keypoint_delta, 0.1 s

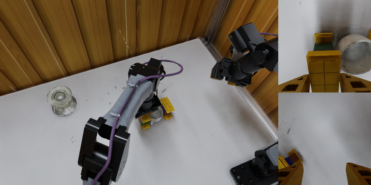R 296 610 429, -15 94 31, 95 22 -22, 49. L 19 718 346, 0 100 0, 93 0 37, 31. Camera 803, 0 85 52, 100 0 0

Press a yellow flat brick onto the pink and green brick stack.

R500500500496499501504501499 L500511501469499482526499505
